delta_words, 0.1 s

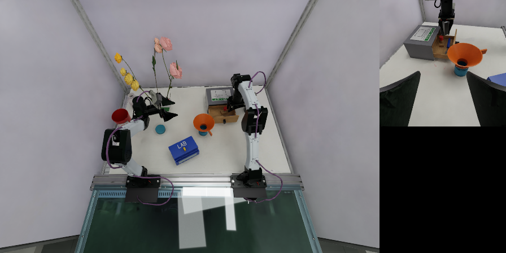R 241 856 620, 7 100 -2, -8 3 100, 25. L -117 733 544, 97 0 26, 26 1 -97, 86. Camera 962, -3 87 50, 100 3 0

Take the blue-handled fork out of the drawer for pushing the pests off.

R right 8 down 17 near 20 tipnear 6 tipright 2 close 1 L right 0 tipaway 0 open 1
